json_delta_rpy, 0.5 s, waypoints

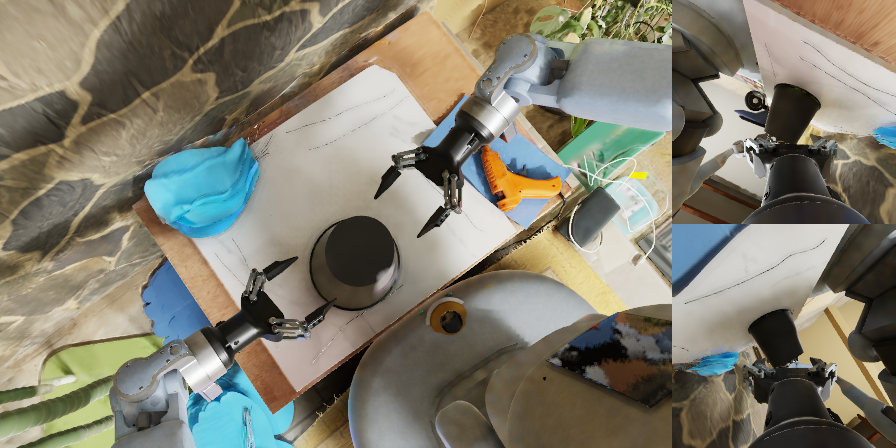R 330 13 123, -28 93 -24, -89 -15 44, 101. L 316 167 111, 8 -96 -25, 90 18 -40, 99. Camera 244 174 1008, 14 -9 -99, -53 -85 0

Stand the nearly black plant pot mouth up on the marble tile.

{"right": {"position": {"x": -8.4, "y": 6.6, "z": -47.5}, "rotation": {"roll": -2.0, "pitch": -26.1, "yaw": 2.7}, "grip": 0.99}, "left": {"position": {"x": -22.4, "y": 3.9, "z": -39.8}, "rotation": {"roll": 10.4, "pitch": -21.8, "yaw": -3.5}, "grip": 0.97}}
